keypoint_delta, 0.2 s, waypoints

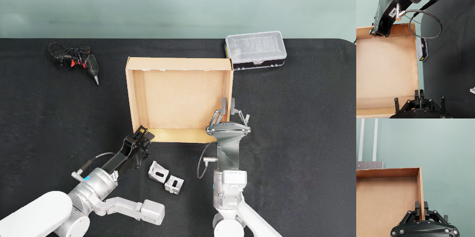R 101 811 423, 0 -47 88, 100 -2 -1, 9. L -64 918 394, 62 23 75, 2 95 -30, 2. Camera 1088, 0 90 43, 100 0 0

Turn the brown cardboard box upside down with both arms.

R500502495509472483496473483 L500498501503471507504478499
